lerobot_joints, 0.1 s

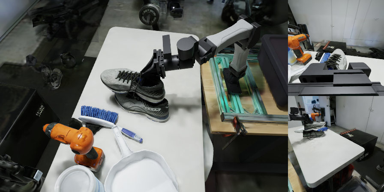R joints 33 111 104 -8 31 5, 523 238 201, 97 2 -22, 4 -100 6, 19. Camera 503 759 768, 2 -58 -81, -100 -5 1
{"j1.pos": 32.8, "j2.pos": 111.2, "j3.pos": 103.5, "j4.pos": -7.6, "j5.pos": 30.6, "j6.pos": 4.6, "grip.pos": 25}

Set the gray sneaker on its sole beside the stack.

{"j1.pos": 33.0, "j2.pos": 110.1, "j3.pos": 103.8, "j4.pos": -5.5, "j5.pos": 31.3, "j6.pos": 5.3, "grip.pos": 0}
